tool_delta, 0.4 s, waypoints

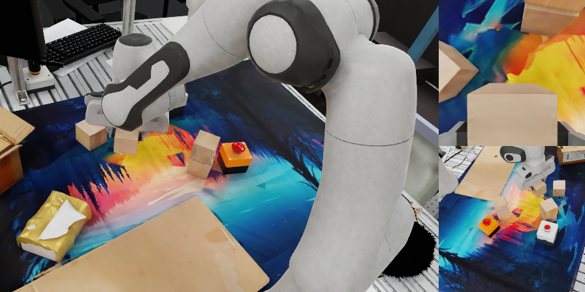R -78 700 710, 0 100 2, 100 0 8, 58. Camera 789, 16 68 71, 97 -23 0

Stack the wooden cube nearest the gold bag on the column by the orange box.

R491662388500497533493
